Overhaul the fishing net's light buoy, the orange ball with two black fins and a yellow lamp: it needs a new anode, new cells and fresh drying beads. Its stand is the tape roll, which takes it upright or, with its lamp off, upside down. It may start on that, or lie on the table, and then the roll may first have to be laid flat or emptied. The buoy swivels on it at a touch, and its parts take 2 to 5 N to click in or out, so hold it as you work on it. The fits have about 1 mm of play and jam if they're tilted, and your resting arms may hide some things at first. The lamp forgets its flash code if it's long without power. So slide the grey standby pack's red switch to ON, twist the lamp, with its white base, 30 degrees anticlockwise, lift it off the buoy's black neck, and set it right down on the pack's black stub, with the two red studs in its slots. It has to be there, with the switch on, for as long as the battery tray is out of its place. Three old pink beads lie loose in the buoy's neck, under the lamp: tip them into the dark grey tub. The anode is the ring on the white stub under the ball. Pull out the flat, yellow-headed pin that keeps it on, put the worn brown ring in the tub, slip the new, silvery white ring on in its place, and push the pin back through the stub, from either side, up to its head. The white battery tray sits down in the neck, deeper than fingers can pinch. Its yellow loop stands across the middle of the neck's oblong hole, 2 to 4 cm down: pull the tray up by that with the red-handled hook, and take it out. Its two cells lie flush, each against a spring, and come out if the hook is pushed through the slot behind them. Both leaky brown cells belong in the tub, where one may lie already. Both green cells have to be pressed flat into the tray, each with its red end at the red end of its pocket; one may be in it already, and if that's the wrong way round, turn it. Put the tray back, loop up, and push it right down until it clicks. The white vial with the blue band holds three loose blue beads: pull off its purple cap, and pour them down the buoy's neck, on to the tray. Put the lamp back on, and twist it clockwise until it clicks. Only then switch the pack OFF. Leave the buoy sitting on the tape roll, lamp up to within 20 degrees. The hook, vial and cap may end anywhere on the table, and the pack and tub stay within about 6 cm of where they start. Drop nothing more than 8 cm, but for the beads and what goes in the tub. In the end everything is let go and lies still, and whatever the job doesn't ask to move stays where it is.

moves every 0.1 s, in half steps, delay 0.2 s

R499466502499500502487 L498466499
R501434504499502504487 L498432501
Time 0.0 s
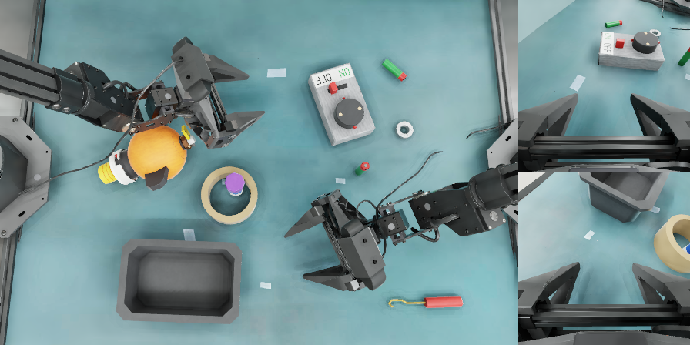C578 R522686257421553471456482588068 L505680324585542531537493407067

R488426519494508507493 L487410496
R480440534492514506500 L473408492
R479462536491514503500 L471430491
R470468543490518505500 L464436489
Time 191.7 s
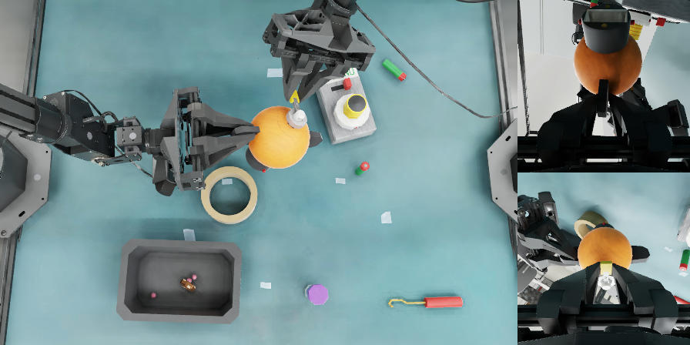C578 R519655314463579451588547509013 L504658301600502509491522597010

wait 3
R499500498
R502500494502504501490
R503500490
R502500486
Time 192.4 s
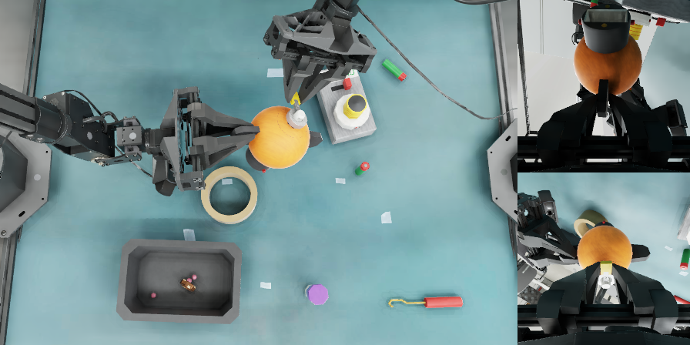C578 R519655314462579451588547508013 L504658301600502509491522597010

R500498485
R501500484
R503500482
R503500482
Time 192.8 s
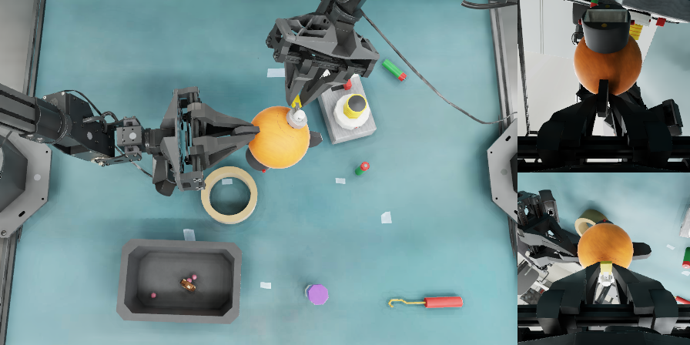C578 R519655312462579453588547507013 L504658301600502509491522597010

R503500482
R501500484
R501498484
R501498482
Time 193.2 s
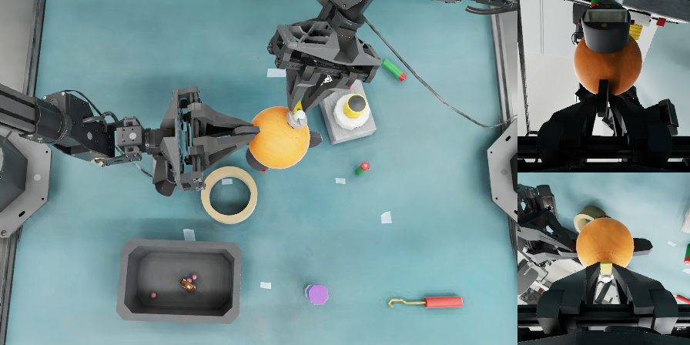C578 R520654310461579453588547507013 L504658300600502509491522597010

R501500484
R500500485 L499498504
R500500487 L498498506
R500498487 L498498506
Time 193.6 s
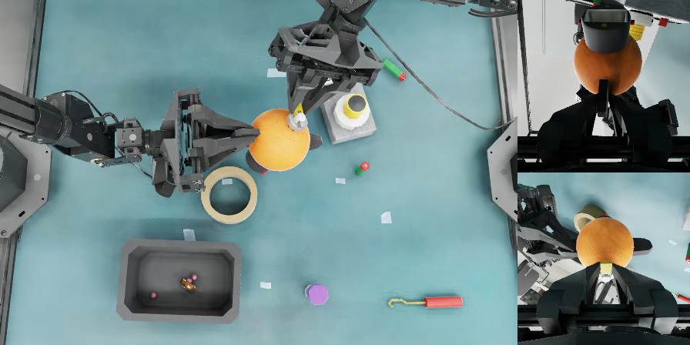C578 R520654309461579453588547507013 L504658300600502508492521597010

R499500489 L498500506
R499500489 L498498506
R501500488 L498500506
R501502488 L498500506
R499498489 L498500506
R499500489 L498500506
R499500489 L498500506
R499500489 L498500506
R499500489 L498500506
R499500489 L499500504
R500500492 L499500504
R500500492 L499500504
R500500494 L499500504
R498500493 L499500504
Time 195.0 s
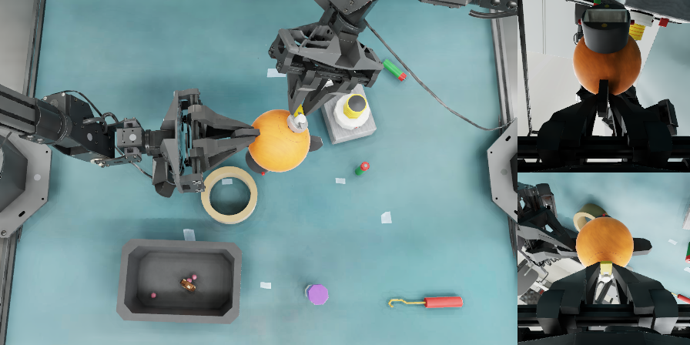C578 R520654309462579453588547507013 L504658300600502508492521597010

R500500494 L499500504
R500500494 L499500504
R500500494 L499500504
R500500494 L499500504
R500500500 L499500504
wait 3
R500500500500500500540
R500502500500500500540
R499500504500502500540
R500500515502504501524 L502498480
R501502519502504501511 L503498476501506498491
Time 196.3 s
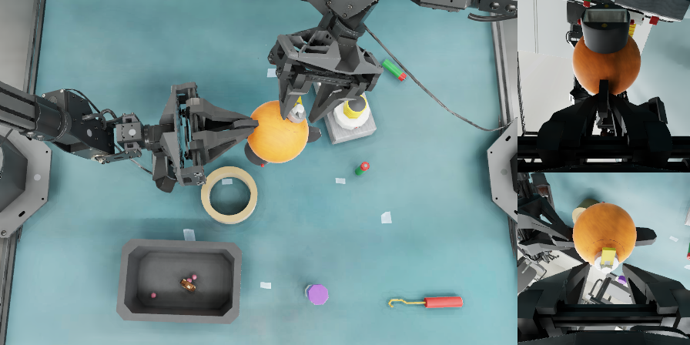C578 R520654306463579451588547508056 L503658304599502512488522597010

R501502519 L504498478501506498491
R501502519 L504498480501506498491
R501502519 L503500482
R501502519 L503500482
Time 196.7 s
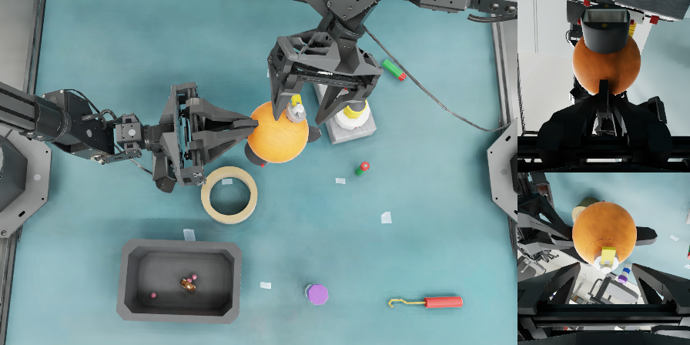C578 R520654306463579451588547508066 L503657303599501512488522597010

R501502519 L503500484
R501502519 L503502484
R501502519 L503502484
R499502516 L503502482
R503494520 L503502484
R507486519503500503500 L503502484
R506478516510488507500 L503502482
R503472511517480513500 L503502484
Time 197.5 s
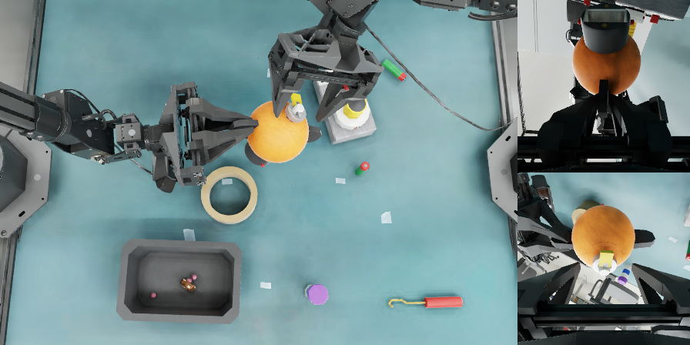C578 R521653308463580452588547510066 L503657303599501512488522597010

R500470508522472517500 L503502484
R499468504525468520500 L503502484
R498468501525466520500 L503502484
R496468499525466520500 L503502484
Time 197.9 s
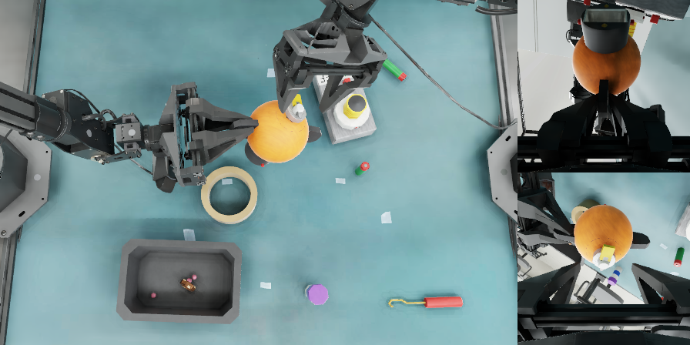C578 R522650310464582455581551527066 L503657303599501512488522597010

R497470497526466518500 L503502484
R497470497525468520500 L503502484
R497472497525466520500 L503502484
R495472496525466520500 L503502484
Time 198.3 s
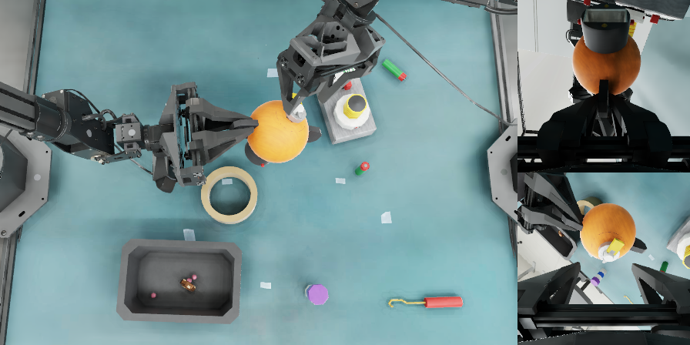C578 R522647309464584460567553552066 L503657303599501512488522597010

R495478494525466520500 L503502484
R497482491525468520500 L502502486
R497492489525468520500 L503502490
R500504492523468519500 L502502494
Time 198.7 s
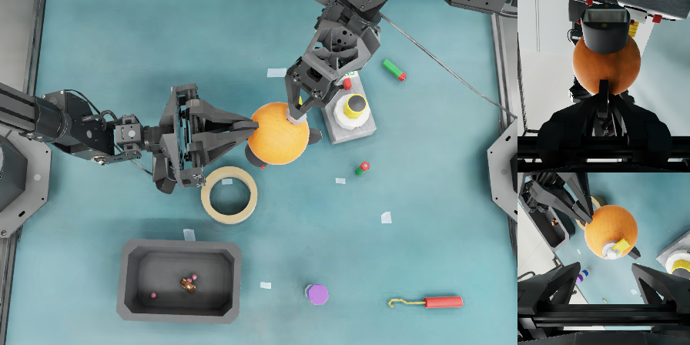C578 R521643308463586464547551572066 L504657302599501510490522597010

R500514494524466518500 L501502496
R501518496524468518500
R502520494524468518500 L501504496
R499522496524468518500 L501504498
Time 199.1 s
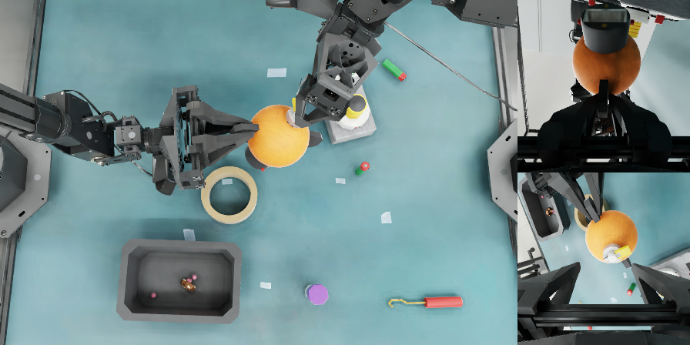C578 R521645307460586469524543587066 L504657301600501510490522597010

R501520498523470515500
R501520498521474514500
R501516498516480511500 L501504498
R501516498516480511500 L501504498
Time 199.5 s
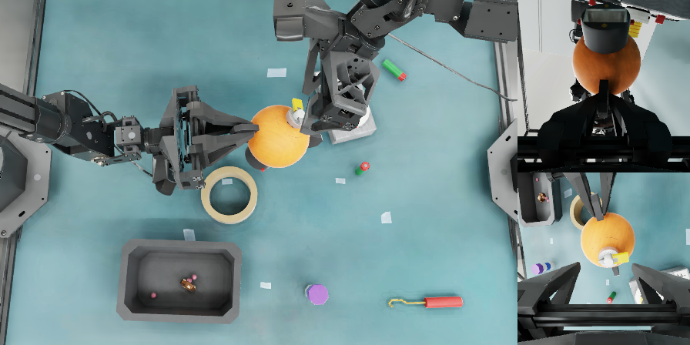C578 R521648306457586473502531595066 L504657301600501510490522597010

R501516498517478511500
R499514498516480511500
R501510498508490507500
R501504498
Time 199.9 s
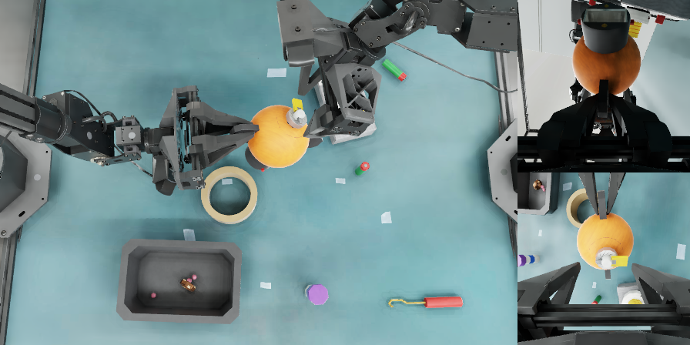C578 R521651306455586475486520597066 L504657301600501510490522597010

hold
hold
hold
hold
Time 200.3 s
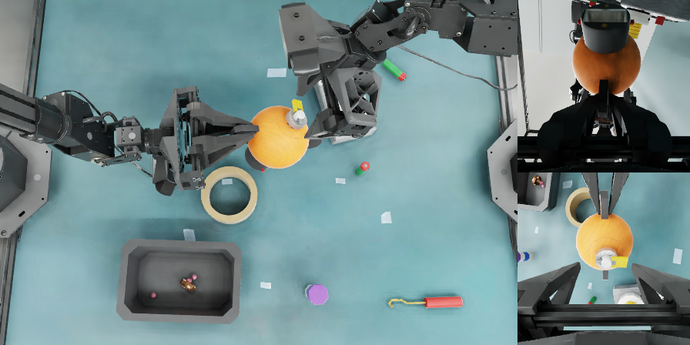C578 R521651306454585475485520597066 L504658301600501510490522597010

hold
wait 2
R496506501498498499500
R492508500
R491516503498498499500
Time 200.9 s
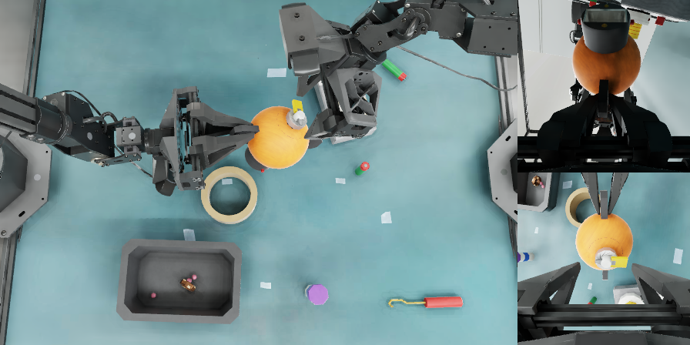C578 R521651306454585475484520597066 L504658301600501510491522597010

R488518505
R487520509496498499500
R485520508
R489514509
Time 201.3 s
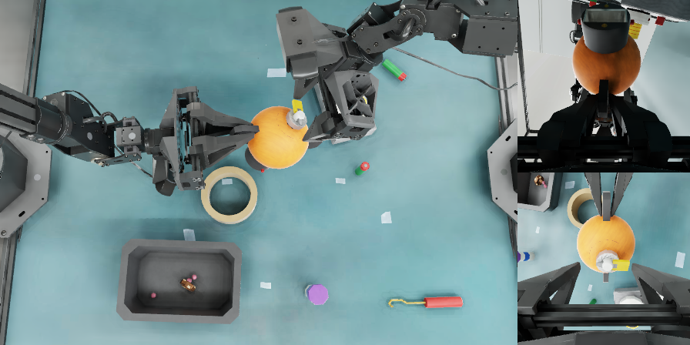C578 R520653305454585473482521596066 L504658301600501510491522597010

R491506510
R491502510
R493502510
R493502510
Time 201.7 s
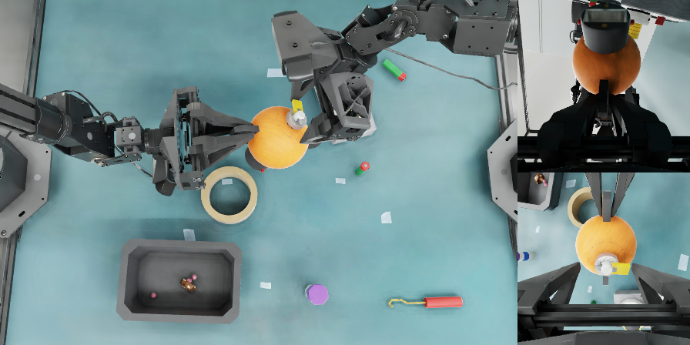C578 R520654305455585472481522596066 L504658301600501510491522597010

R493502510
R493502510
R493502510
R493502510
R495504509
R498502506
R500500500
hold
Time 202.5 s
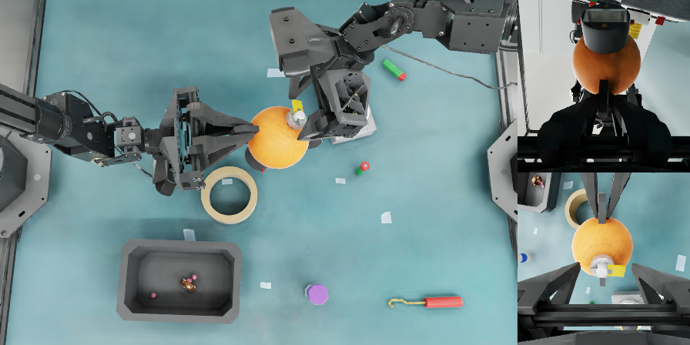C578 R519654306454585472482522596066 L504658301600501510491522597010

hold
R498500499500500500460
R498500499500500500460
R498500499500500500460
R501500498500500500461
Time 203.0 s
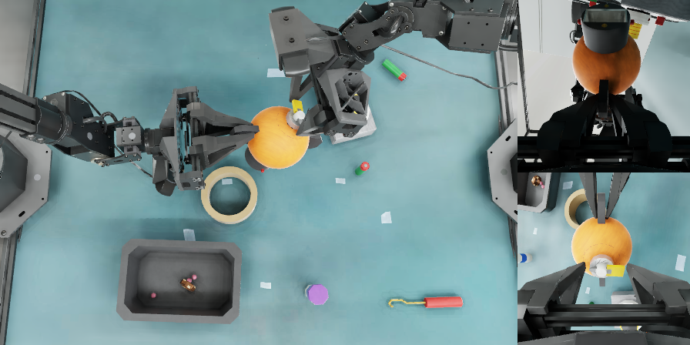C578 R519654306454585472482522596040 L504658301600501509491522597010

R501502498500500500461
R501502498500500500461
hold
hold
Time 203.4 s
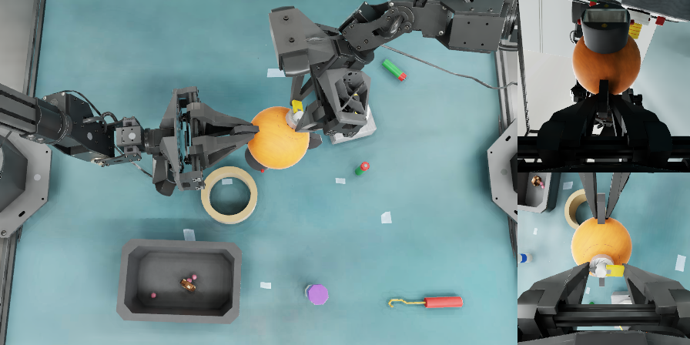C578 R519654306454585472482522596040 L504658301600501509491522597009

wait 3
R500502500500500500517
R500502500500500500517
R500500500500500500514
hold
R502502499
R502502499
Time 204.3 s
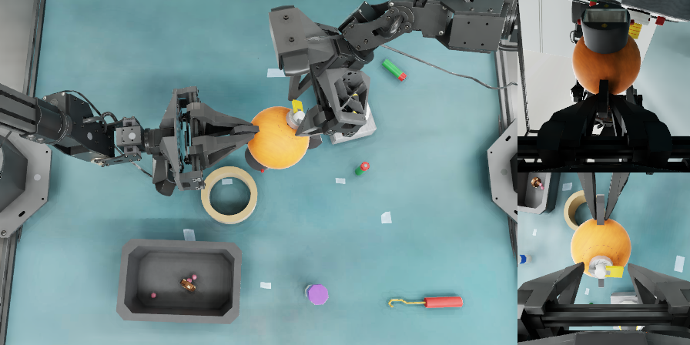C578 R519654307454584473482521596056 L504658301600501509491522597010

hold
R503502497
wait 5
R513480506
R523458513
R530450513503494503500
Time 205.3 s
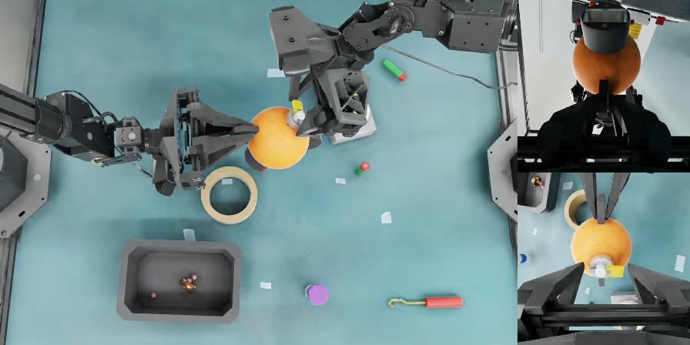C578 R519654306455585472482522596056 L504658301600501509491522597010

R529448509507490506500
R528470491510476507500 L497494497483498501491
R530488477514468508500 L495484496467496499491
R532504470516464509500 L490478491459496498491
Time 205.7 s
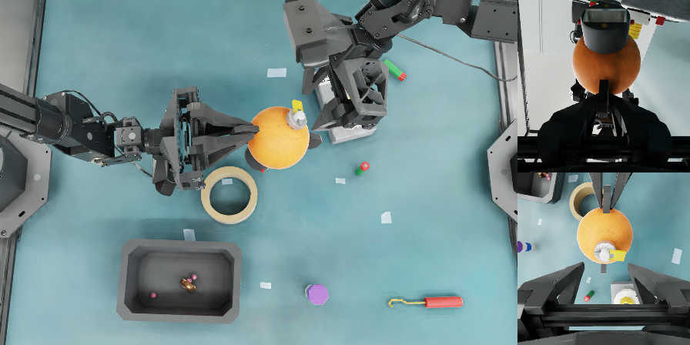C578 R524648307456585471474519595056 L504658301599502510490525596010

R532512462517460507500 L489476488457496498491
R531512459517460507500 L486478490457496498491
R533512460517460507500 L486478490457496498491
R532512462516460509500 L486480490457496498491
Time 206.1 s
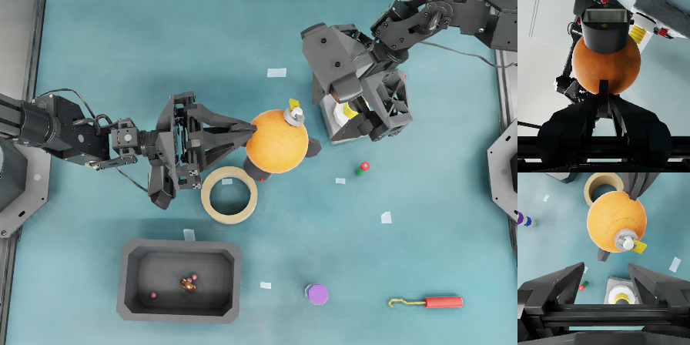C578 R530650301460586469451508587056 L502654300599503512488549586010

R532514462515460506500 L486480490457496498491
R532514462515462506500 L486484490457496498491
R532514462517462507500 L486486490455496497491
R533516460517460507500 L484488489455496497491
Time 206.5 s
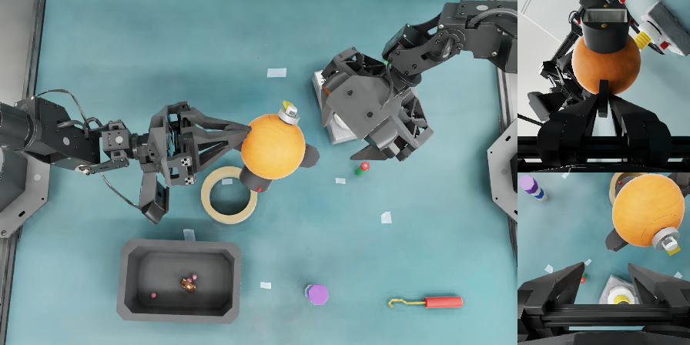C578 R536653295464588468431498572056 L500651299599506514486571569010

R533516460517460507500 L483490487454496499491
R534518462515460506500 L483492487454496499491
R534518462515460506500 L483494487454496499491
R534518462515462506500 L482496484454496499491
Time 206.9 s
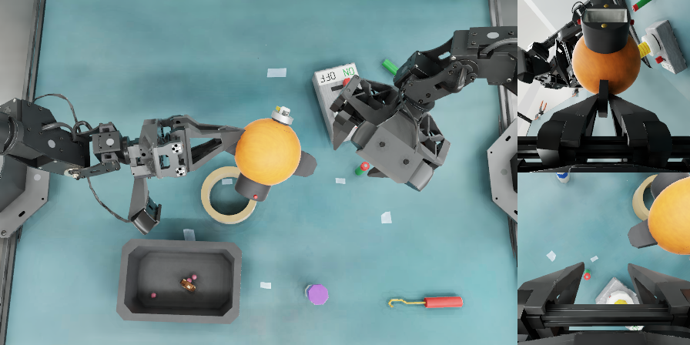C578 R541656288468590469415488551056 L498649297598508515485587546010

R534518462517460507500 L484496485454496499491
R532518463515464505500 L483498487458496502491
R528516469513468504500 L484500489464496502491
R522514475512474503500 L486502490468498501491
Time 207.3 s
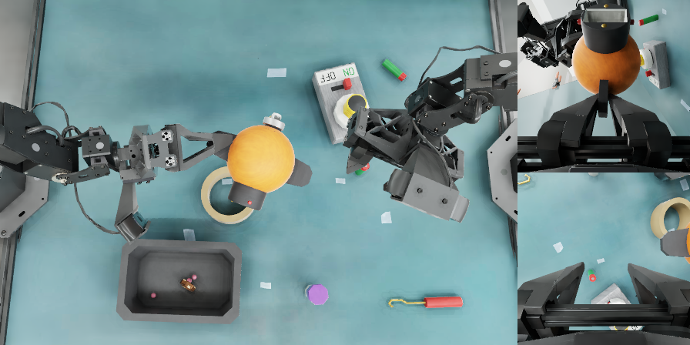C578 R547658282472591470406480527056 L495649295598512515485597521010

R515510486506486502500 L492504491481500501491
R512510487506488502500 L492502493485500500491
R512508489506488502500 L493500494484498499491
R515508486506486502500 L492500491481498501491
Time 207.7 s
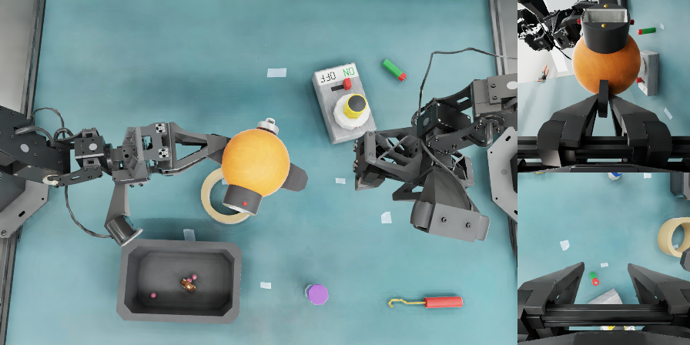C578 R549660279474592472404477514056 L494649294598514515484598507010

R514510487506486502500 L492500491483500501491
R514510487506486502500 L494500492483500501491
R512510487504486501500 L493502494485500500491
R509506490502492499500 L495502494489500501491
